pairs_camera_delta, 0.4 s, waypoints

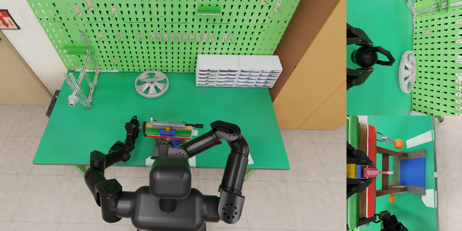R -38 166 1257, 5 -5 100, -100 -6 5, 27. L -287 51 1580, 1 -67 74, 100 0 -1, 46. Camera 1428, 0 -54 -84

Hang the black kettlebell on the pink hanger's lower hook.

R: position x=+0 y=+0 z=+0 rotation rx=+0.0 ry=+0.0 rz=+0.0 grip=+1 | L: position x=+69 y=+86 z=-102 rotation rx=+0.1 ry=+14.0 rz=+21.7 grip=-15
